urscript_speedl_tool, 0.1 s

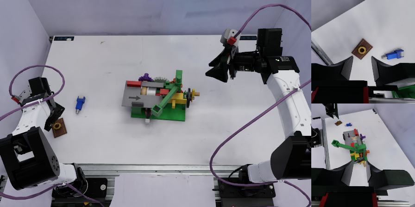R 170 658 498, -88 34 33, 36 0 93, 38. L -442 880 411, -45 86 22, 43 -1 90, 57. Camera 955, -2 88 48, 100 2 0

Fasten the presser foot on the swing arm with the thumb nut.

speedl(in_tool([0.000, 0.000, 0.000, 0.00, 0.00, 0.00]), a=5) # right
rq_move(137) # right
speedl(in_tool([0.000, -0.004, 0.000, -0.02, -0.03, 0.07]), a=5) # left
rq_move(82) # left
